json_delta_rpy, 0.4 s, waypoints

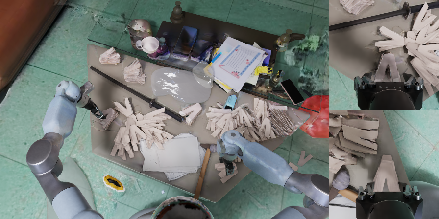R 344 -261 64, -16 -8 -98, -93 -33 18, 65. L 611 383 105, 9 -27 -96, -75 -65 11, 85. Camera 44 35 1409, 42 1 -91, 3 -100 0

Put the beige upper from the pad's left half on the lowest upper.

{"right": {"position": {"x": -3.2, "y": -13.0, "z": -24.0}, "rotation": {"roll": -0.1, "pitch": 0.2, "yaw": -0.4}, "grip": 0.47}}
